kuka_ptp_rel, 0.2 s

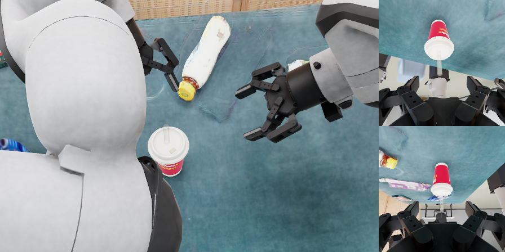R joints 0 4 -9 -135 58 111 -1, 472 -151 207, -1 80 -60, -100 -1 1, 85. L joints 128 -41 -126 -89 -52 72 -65, 509 15 229, -57 -37 -73, 50 -87 5, 85. Camera 93 -2 897, 47 -5 -88, -12 -99 0

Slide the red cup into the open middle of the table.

R: GRIP(84.9)
L: PTP_REL {A1 0.01, A2 -0.08, A3 0.03, A4 0.10, A5 0.02, A6 0.03, A7 -0.12}
L: GRIP(85.0)
